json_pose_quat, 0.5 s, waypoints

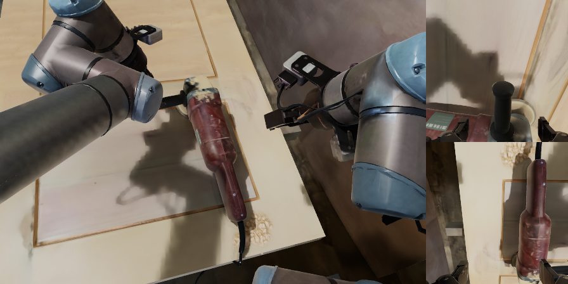R 365 -291 281, 43 1 -90, -2 100 1, 88. L 584 -52 155, 6 -42 -91, 99 15 -1, 88. Camera 79 6 753, 48 -23 -85, -25 -96 12
{"right": {"position": [0.365, -0.291, 0.281], "rotation": [0.220, -0.007, 0.975, 0.005], "gripper": 0.088}, "left": {"position": [0.584, -0.052, 0.155], "rotation": [0.163, 0.636, 0.741, -0.144], "gripper": 0.088}}

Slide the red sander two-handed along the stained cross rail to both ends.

{"right": {"position": [0.297, -0.196, 0.149], "rotation": [0.217, -0.027, 0.976, 0.006]}}
